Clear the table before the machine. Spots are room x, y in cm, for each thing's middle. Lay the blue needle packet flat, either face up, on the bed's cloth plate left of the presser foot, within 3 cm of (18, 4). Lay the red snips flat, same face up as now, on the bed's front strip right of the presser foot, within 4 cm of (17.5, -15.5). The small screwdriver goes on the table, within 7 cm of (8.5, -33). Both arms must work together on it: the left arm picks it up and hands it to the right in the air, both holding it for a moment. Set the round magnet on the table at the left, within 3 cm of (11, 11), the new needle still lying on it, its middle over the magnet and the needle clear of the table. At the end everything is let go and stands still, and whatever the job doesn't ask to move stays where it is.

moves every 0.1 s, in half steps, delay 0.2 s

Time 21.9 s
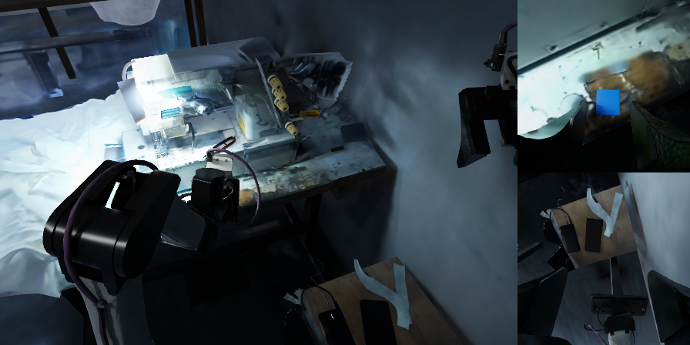C545 R593592351500587549600498503087 L478663387510547588599500489046

L501516498491500503500
L499516496491500503500
L498516493491500503500
L497516491493500502500
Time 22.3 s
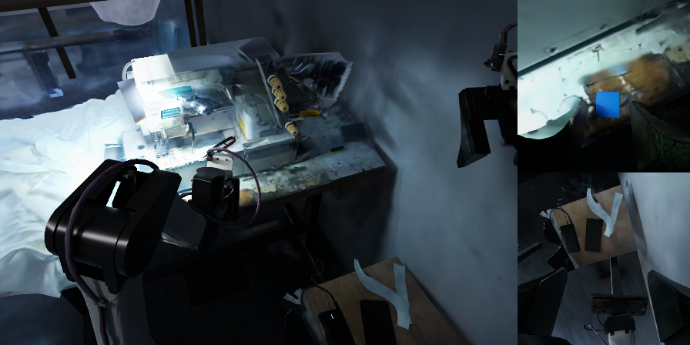C545 R593592351500587549600498503087 L478663388510547588599500489046

L497516489493500502500
L497516489493500502500
L497516489493500502500
L498514491
L498512491
L498512491495500503470
L498512491496500501470
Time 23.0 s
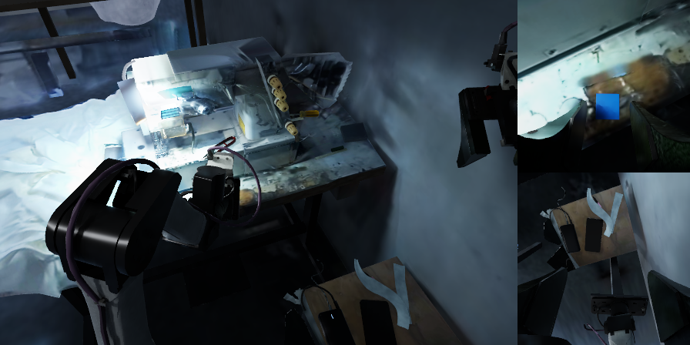C545 R593592351500587549600498503087 L478663388510547588599501489046

L496512493495500503481
L496510493497500503493
L496510493497500503493
L496510493497500503493
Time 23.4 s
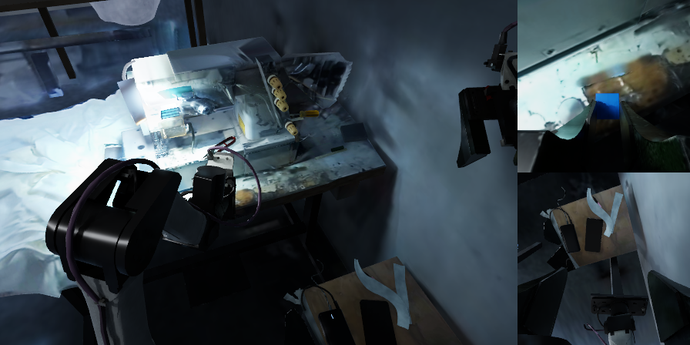C545 R593592351500587549600498503087 L478663388510547588599500489024

L497486489
L498462487499500502490
L498440485502500501490
L501418488506500500490
L503422497513500498490
L505422512520500496490
L508426523525500495490
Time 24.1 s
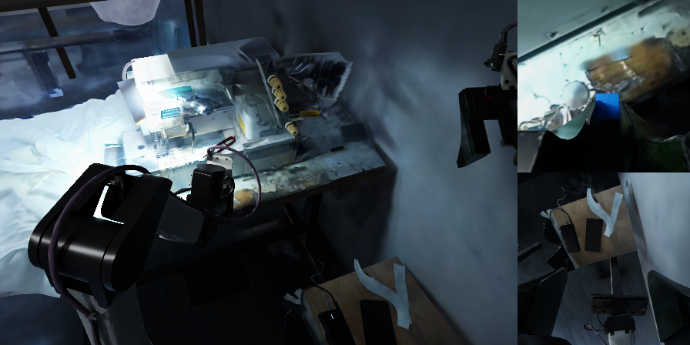C545 R593592351500587549600498503087 L477662383509555583599501489024

L509428528525500495490
L510424530527500493490
L511422534529500492490
L511426533529500494490
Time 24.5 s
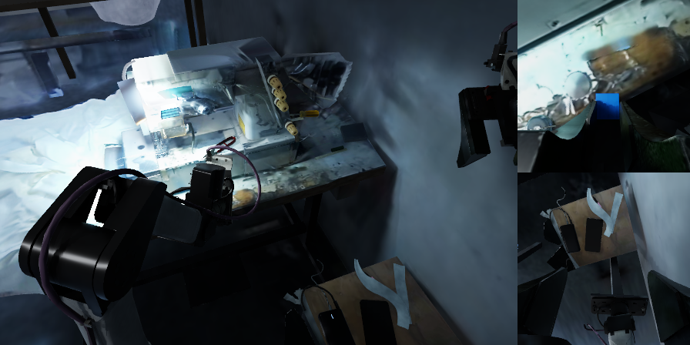C545 R593592351500587549600498503087 L476662382508558581599502489024

L510442530525500495490
L509456526520500496490
L508470521516500496490
L508476515511500497490
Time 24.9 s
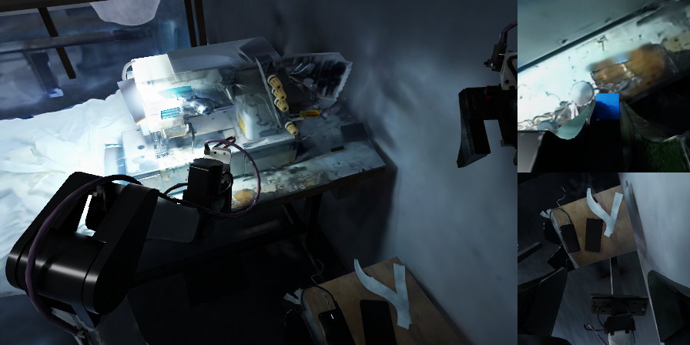C545 R593592351500587549600498503087 L476656383508552585599502489024

L507482511507500496490
L505490506
L503494505
L501496502
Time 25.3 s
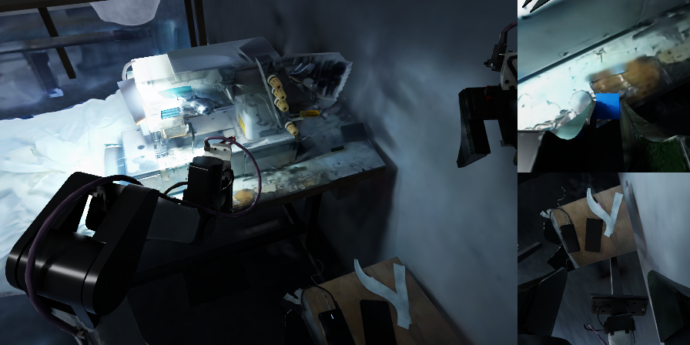C545 R593592351500587549600498503087 L477654385509548587599501489024

hold
hold
L472492496502502499490
L444486492504502499490
L421484485507504498490
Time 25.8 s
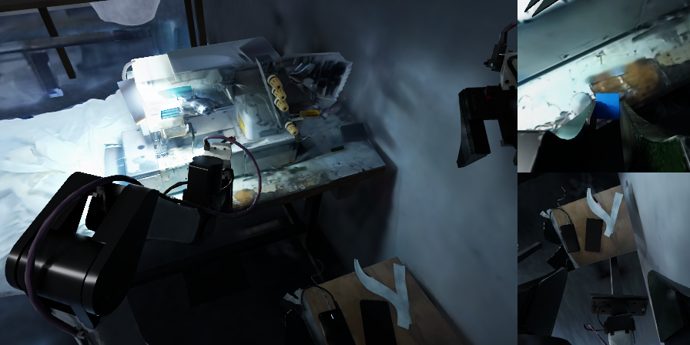C545 R593592351500587549600498503087 L477653386509547588599501489024

L431500480
L439512474498510499490
L443512473498514499490
L434508468500516500490
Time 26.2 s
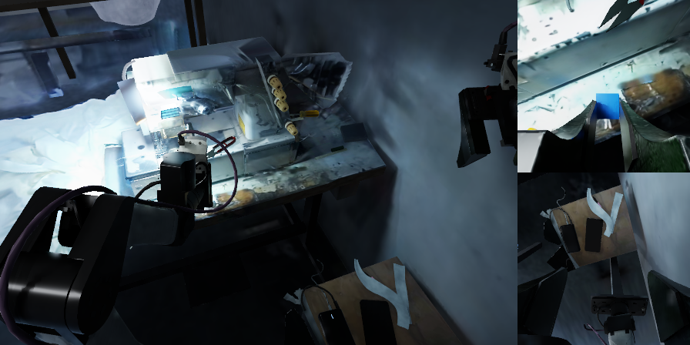C545 R593592351500587549600498503087 L464647386505541591600500494024

L445508473500514500490
L452506473500516500490
L452508473501516498490
L441506468501516498490
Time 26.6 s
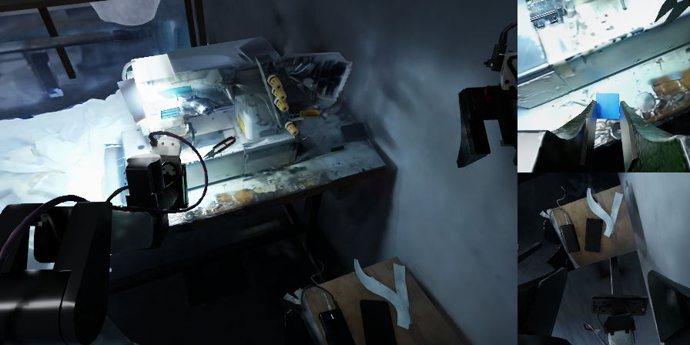C545 R593592351500587549600498503087 L452645384506539592600500494024

L450510471501514498490
L459506471501518498490
L459502471501518496490
L446494470501518496490
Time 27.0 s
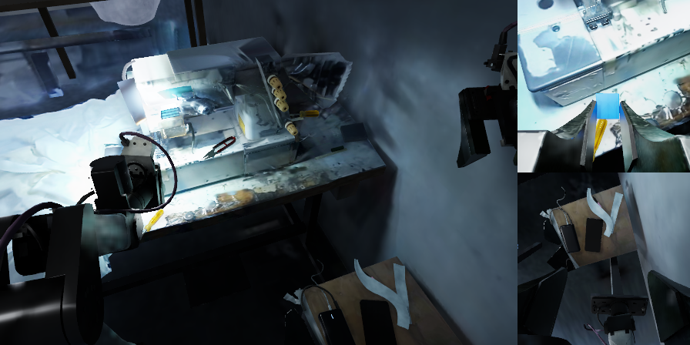C545 R593592351500587549600498503087 L440642382506536593600501493024

L460496474499516496490
L480456482501518496490
L494420486502518494490
L498422514500516494490
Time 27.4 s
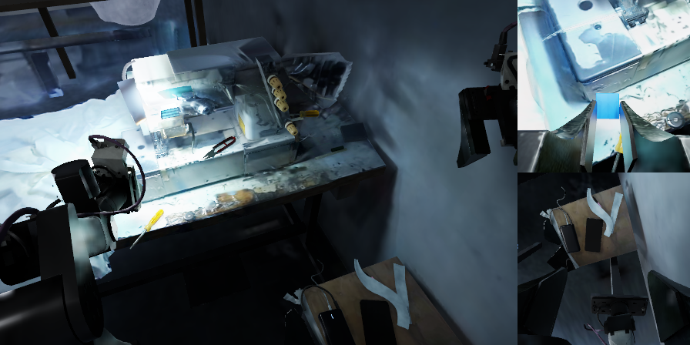C545 R593592351500587549600498503087 L428639379507532594600501492024

L499454537496514493490
L510514528486512490490
L510562528477510487490
L514576531477508487490
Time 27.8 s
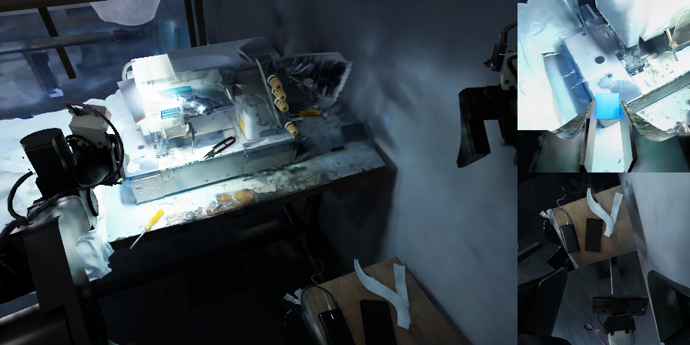C545 R593592351500587549600498503087 L425619385510522597599506489024

L513564541481508488490
L510552530484506491490
L507552519488504492490
L503556511488502492490
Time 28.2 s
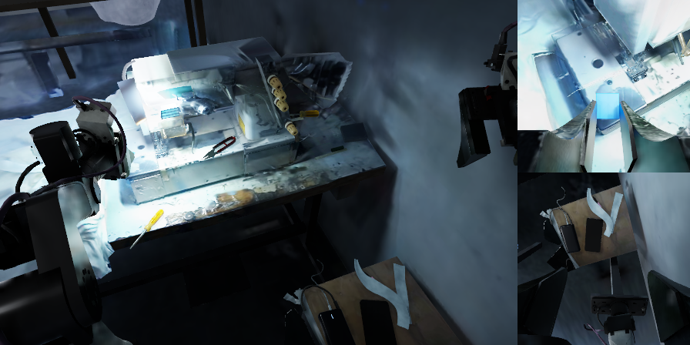C545 R593592351500587549600498503087 L425624390513526596599503486024

L503560511488502492490
L503554509490502493490
L504548507493502494490
L503546505495500496490
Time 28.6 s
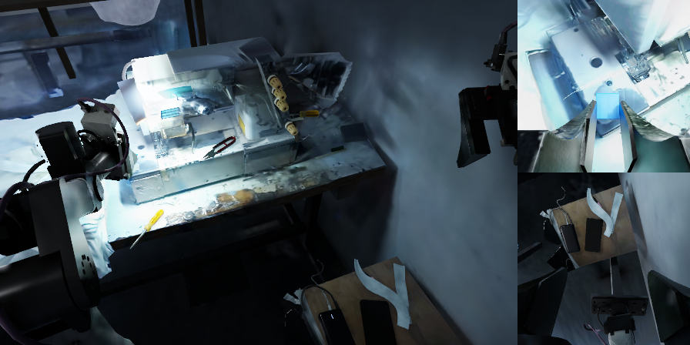C545 R593592351500587549600498503087 L426627392514528595599501485024

L503550503493500496490
L504558499492500493490
L506560495490502493490
L506560493488502492490
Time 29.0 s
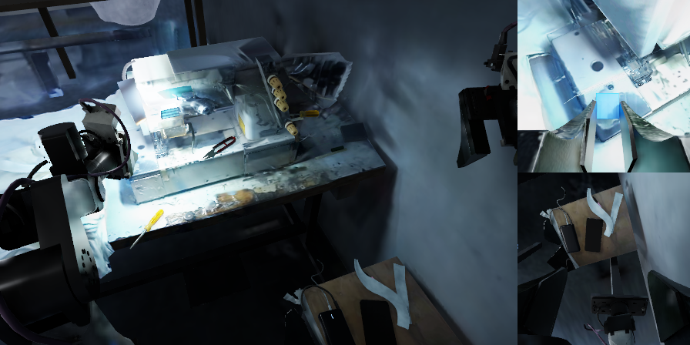C545 R593592351500587549600498503087 L425627394514526595599503484024

L507558492486502492490
L507558490486500492490
L507558490486500492490
L507558490486500492490
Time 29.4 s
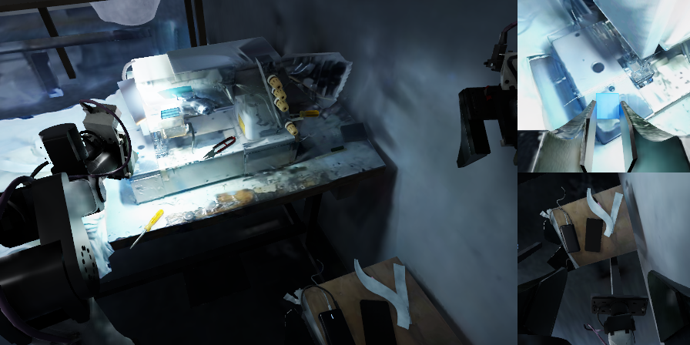C545 R593592351500587549600498503087 L425628394514525596599503484024

L507550492488500492490
L504532493493500496490
L503512497
L502506499
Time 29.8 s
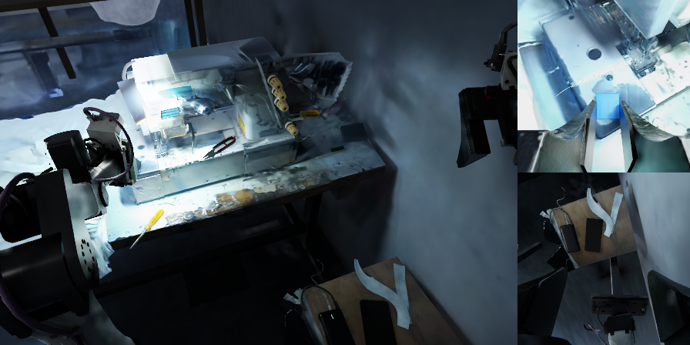C545 R593592351500587549600498503087 L426634393515530594599500485024

L502506499
L502506499
L502506499
L502506499
L502506499
L501506498
L501506498
L501506498
L501506498
L501506498498500499521
L501506498498500499521
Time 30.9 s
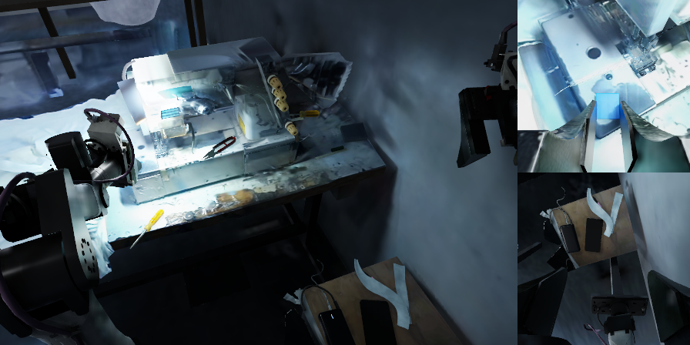C545 R593592351500587549600498503087 L426634393515529594599500485024

L501504498498500499516
hold
L497502497
hold
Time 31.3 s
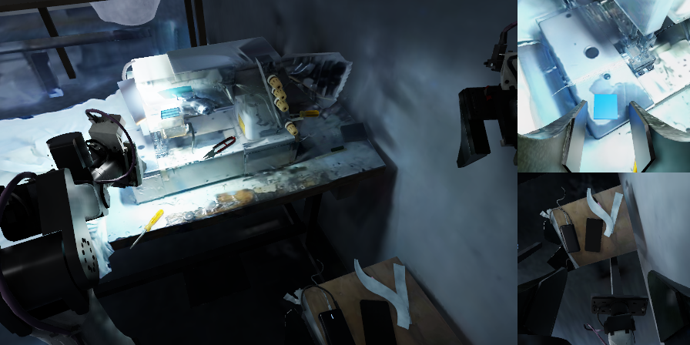C545 R593592351500587549600498503087 L426635393515530594599500484044

L494484484
L493468469
L490464441
L490462416
L488458413
L497468418499512504500
L507482421492520506500
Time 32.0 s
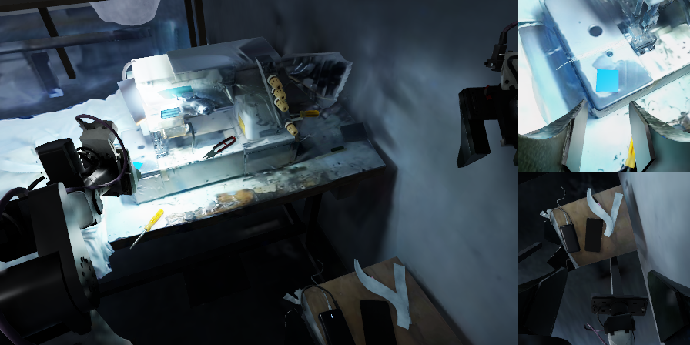C545 R593592351500587549600498503087 L424635384513534593599496488044

L513488441494520507500
L526508462485526508500
L534524477477530508500
L535532487470532510500
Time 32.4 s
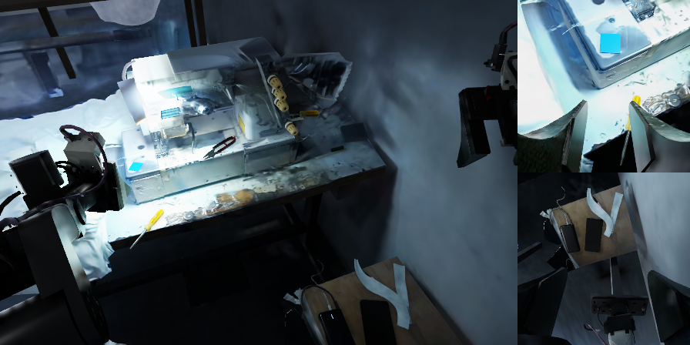C545 R593592351500587549600498503087 L423635374515540590599495486044

L530534496470532510500
L532534497470532510500
L525532495472528509500
L516522496476522510500
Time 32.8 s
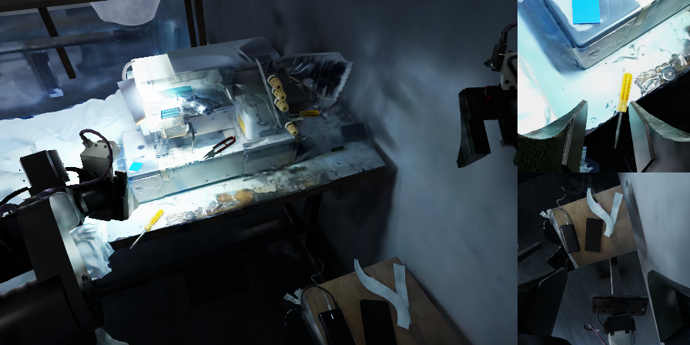C545 R593592351500587549600498503087 L427644371525555580597493475044

L508504500487516509500
L506500502491514510500
L505496504493512508500
L504496507494512507500
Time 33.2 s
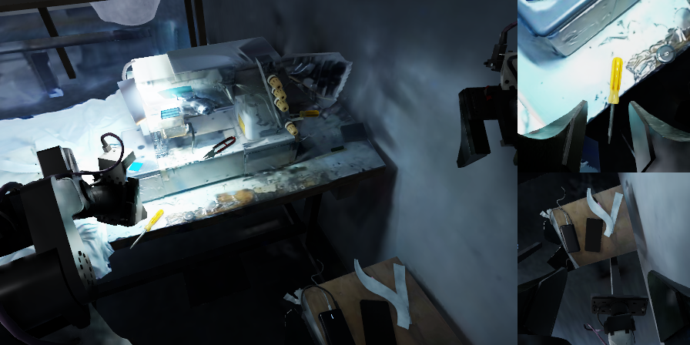C545 R593592351500587549600498503087 L430651369531566568594489468044

L503494509494512507500
L503494509496512507500
L505494510496512507500
L505492510496512505500
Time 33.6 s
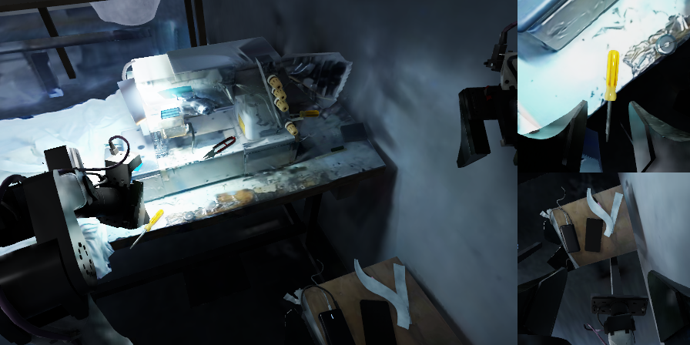C545 R593592351500587549600498503087 L431654368532571562593488465044

L501488511501510504500
L499482512503508505500
L499478512505506504500
L498476514505506504500
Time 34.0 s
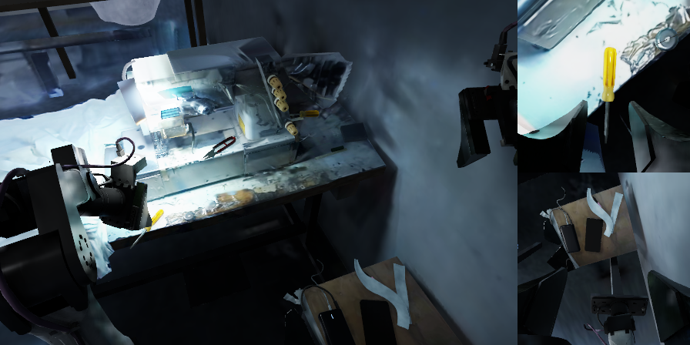C545 R593592351500587549600498503087 L432656368534574558592487463044

L497476516507506504500
L497476516507506504500
L499480512505504504500
L500488506
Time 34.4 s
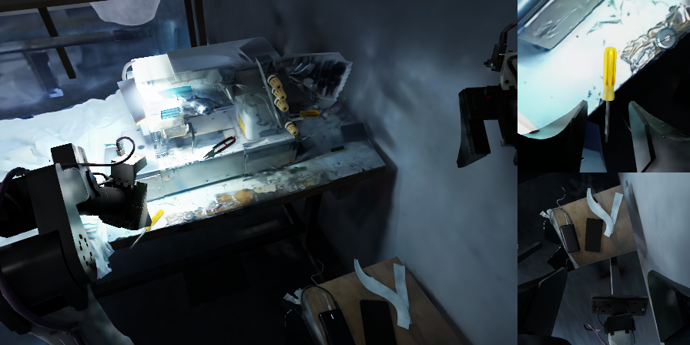C545 R593592351500587549600498503087 L432655368533574558592488462044

L501492502
L502494501
L502494501
L499496502
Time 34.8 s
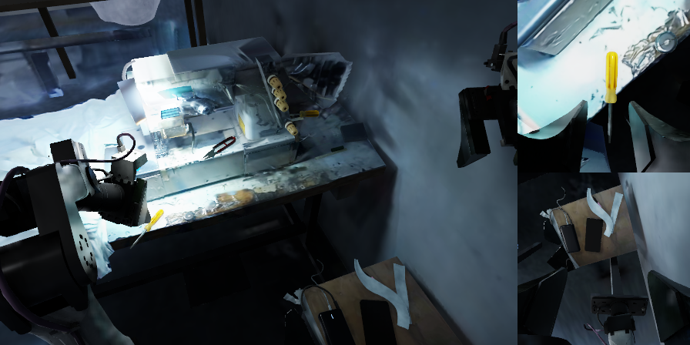C545 R593592351500587549600498503087 L432654369534574558591490460044

L499494502
L499494502
L499496502
L499496502
L499496502
L499496502
L499496502
L506512502
L512526503
L515536505
L514542502
L506544500
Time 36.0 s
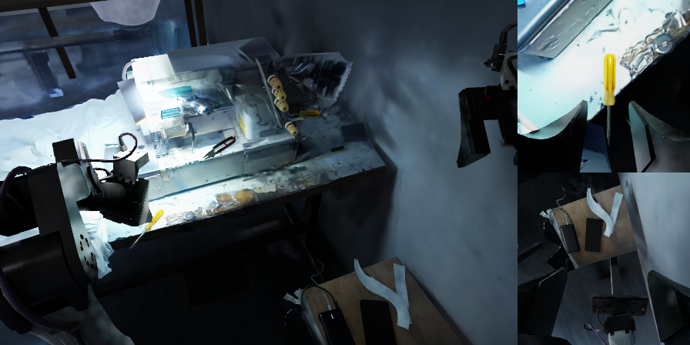C545 R593592351500587549600498503087 L433654370534574558591490459044

L500544500
L499546498497496497500
L499550496495496496500
L502550494493498496500
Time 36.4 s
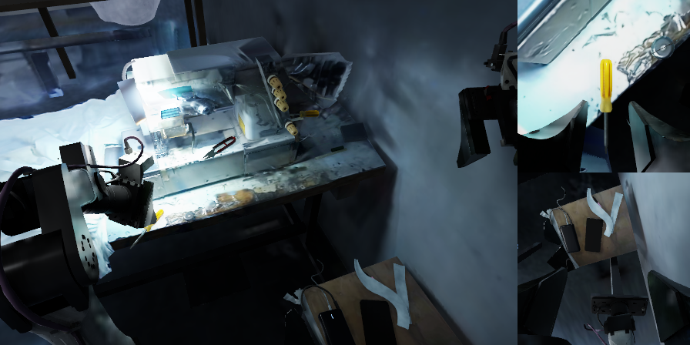C545 R593592351500587549600498503087 L434656371534573559591492458044

L502550492493498496500
L502546492493498496500
L503540490494498498500
L503534490494498498500
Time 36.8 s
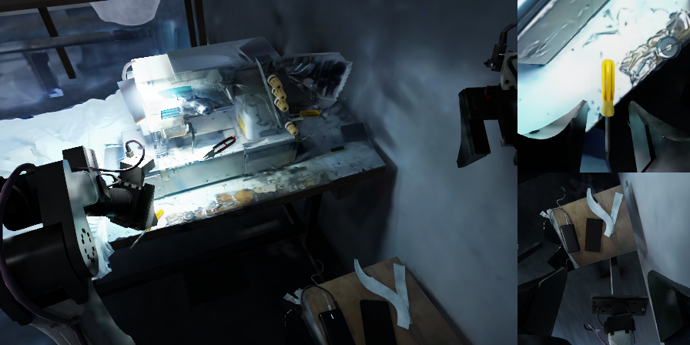C545 R593592351500587549600498503087 L434659371534573559591491459044

L503532490
L503532490
L501532490
L500528492
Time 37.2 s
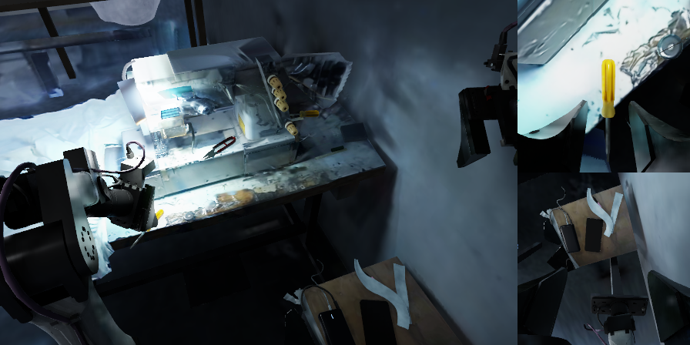C545 R593592351500587549600498503087 L434660371534573558591490459044

L499518496
L498506499
L501504498
L501504496
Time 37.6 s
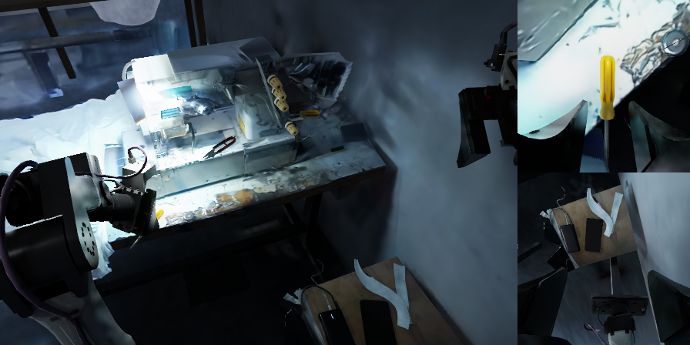C545 R593592351500587549600498503087 L435663370535574557591489459044

L501504496
L502506494
L501504496
L501504496
L501504496
L501504496
L501504496
L501504496498498499463
L501504496498500499463
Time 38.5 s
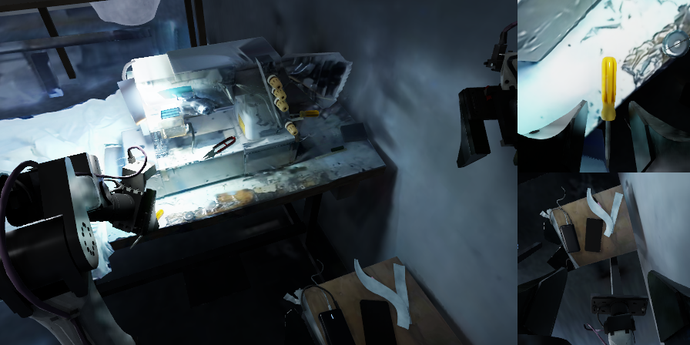C545 R593592351500587549600498503087 L434663370534574558591490459044

L504502495499500498478
L503502497501500498492
L503502497499500498492
L503502497499500498492
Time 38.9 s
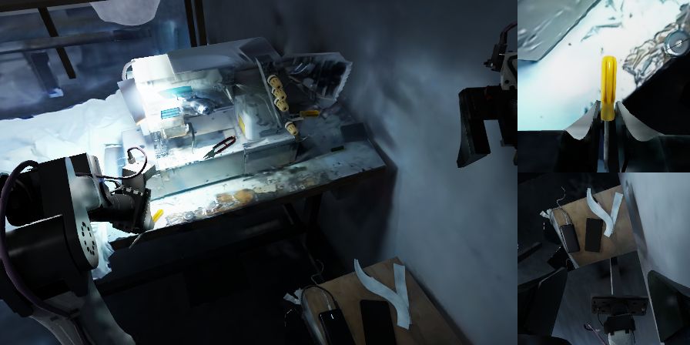C545 R593592351500587549600498503087 L434664370534574558591490460015

L503478497500500500490
L503454497
L501430496502500501490
L500406500
L497408510510500503490
L493420517513500504490
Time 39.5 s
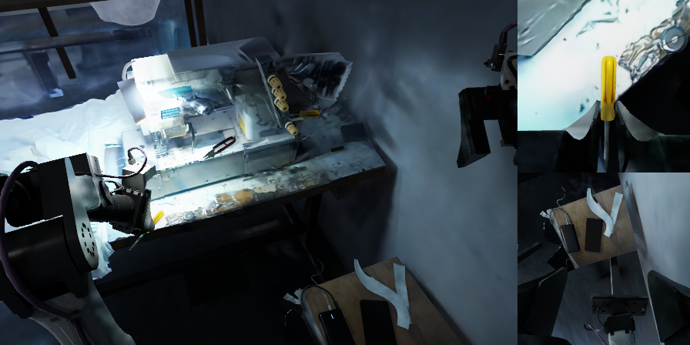C545 R593592351500587549600498503087 L435663368535576555591487461015

L496440513512500503490
L496450513510502503490
L493450517512500503490
L492448521513500504490
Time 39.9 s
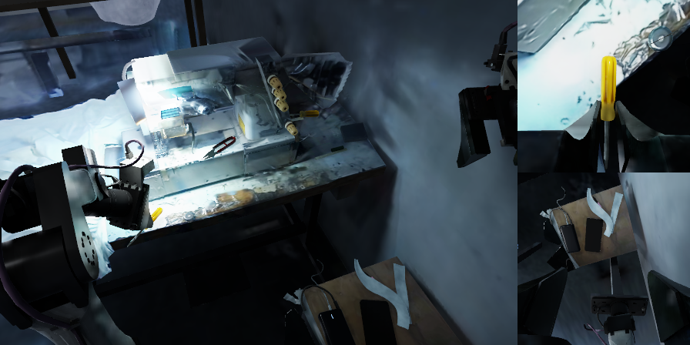C545 R593592351500587549600498503087 L435658367535576555591486461015

L492452521513502504490
L496464513512502503490
L498484506
hold
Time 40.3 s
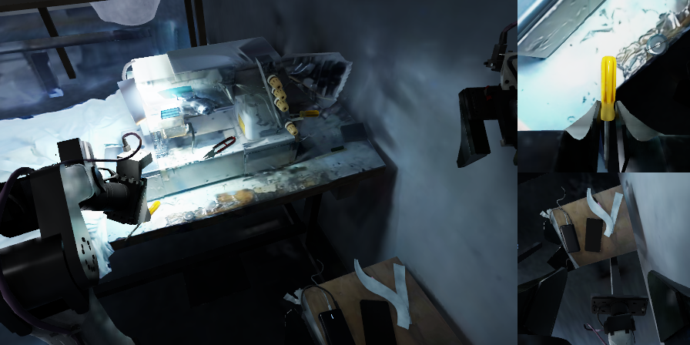C545 R593592351500587549600498503087 L435653370534574558591490460015

L502504499
L504504499
L504504499
L502504499
L502504499
L502504499
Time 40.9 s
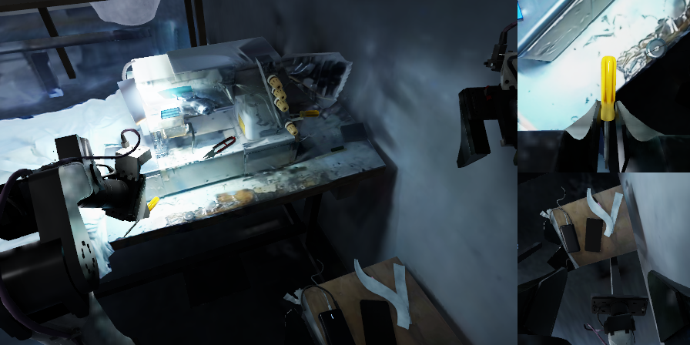C545 R593592351500587549600498503087 L434652370534574559591490460015

L502504499
L501504498
L501504498
R475514513503488503460 L517502505507508504490
R452526528507476506460 L536502511516518509490
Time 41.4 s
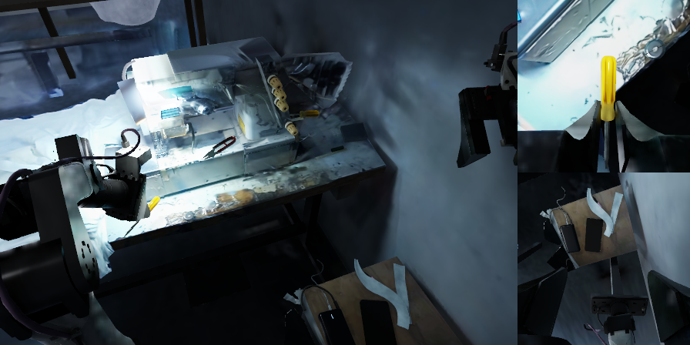C545 R593592351500587549600498503087 L435651370534573559591490459015

R449530531508474509471 L537498515517520511490
R432526538514464510493 L543486525527524514490
R424522546519460514500 L539478537535524517490
R427518541519462514500 L534480533531522515490
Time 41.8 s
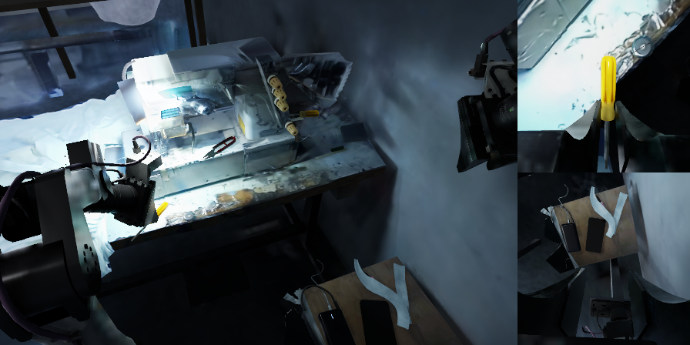C545 R590597353497588548600499509044 L440654369537573557588492453015

R424516544521462514500 L538478534533524516490
R419516547522458517500 L541478539535526517490
R425514542521462514500 L536478534533522514490
R420518545519460514500 L540478535535524515490
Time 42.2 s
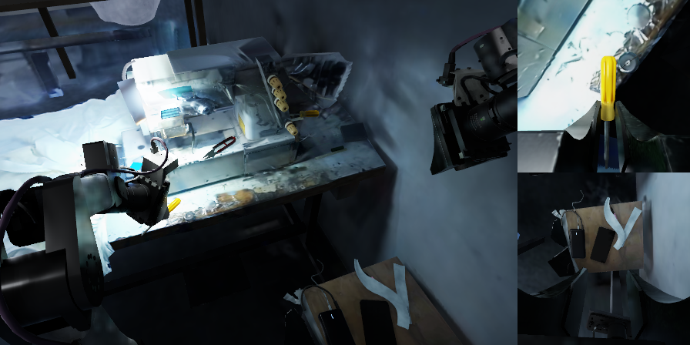C545 R581603359485585550597503524042 L446653371540569560581503442015

R415522548521458514500 L541476537537526517490
R422524544517460513500 L537474536533522514490
R417532546515458513500 L539472537535524515490
R412530549516456515500 L541472537537526515490
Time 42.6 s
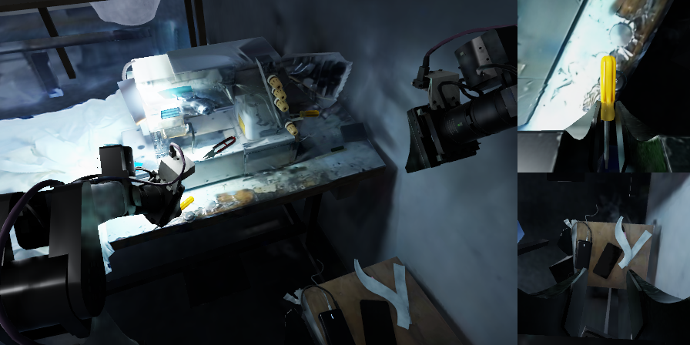C545 R572607363472581552591506540042 L454654374545565562573514433015

R420526543516460515500 L538476534535522515490
R417530542516458515500 L542474535535524515490
R412528545518456516500 L544474536537526515490
R417524540517460513500 L538476534533522514490
